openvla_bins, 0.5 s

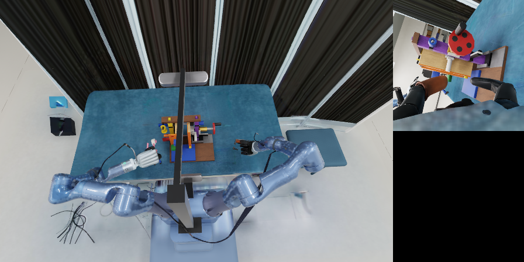R 235 61 1211, -86 -37 34, 27 24 93, 31, tips 3 100 112, -8 127 135, -13 79 74, -29 85 66, -47 88 59. L -243 132 1166, 0 -6 100, 98 -18 -1, 19, tips -3 103 110, 14 124 133, 23 76 91, 36 82 75, 55 87 71. Camera 1265, -1 -48 -88

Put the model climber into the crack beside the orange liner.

128 128 128 128 128 128 91 128 128 128 128 128 128 128 128 128 128 128 128 128 128 128 165 140 104 195 124 124 0 128 128 128 128 128 128 128 128 128 128 128 128 128 128 128
